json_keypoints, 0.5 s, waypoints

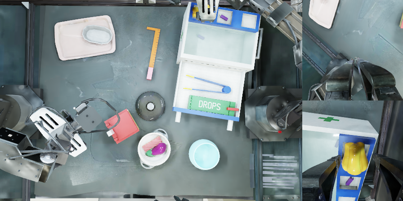R 335 -181 156, 1 0 -100, 100 0 1, 55. L -2 220 221, 48 10 -87, -70 -56 -45, 0. Camera 1 -1 861, 6 -3 -100, 0 -100 3
{"right": {"points": [334.2, -180.5, 275.6, 298.1, -180.7, 155.2, 372.6, -181.0, 155.9]}, "left": {"points": [-59.3, 207.9, 325.7, -8.8, 214.9, 216.6, 5.2, 226.0, 225.6]}}

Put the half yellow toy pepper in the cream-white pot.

{"right": {"points": [332.1, -182.1, 270.8, 296.1, -182.9, 150.7, 368.6, -183.5, 150.9]}, "left": {"points": [-59.2, 208.0, 325.9, -8.8, 215.0, 216.8, 5.2, 226.2, 225.8]}}
